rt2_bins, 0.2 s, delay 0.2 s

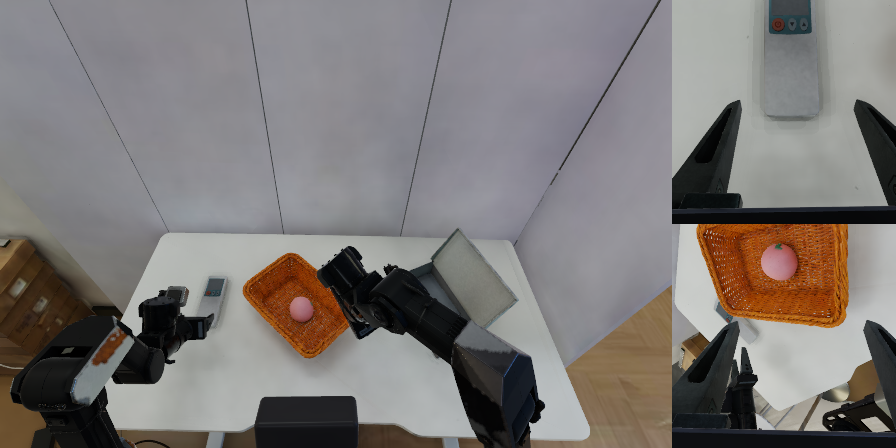R 309 -46 258, 47 21 -86, -71 -49 -51, 87. L 374 333 91, 76 0 -65, 0 -100 0, 80. Camera -60 -27 898, 69 1 -73, 1 -100 0

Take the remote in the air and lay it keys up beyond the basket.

1 128 128 128 128 128 128 24 128 128 128 128 128 128 44
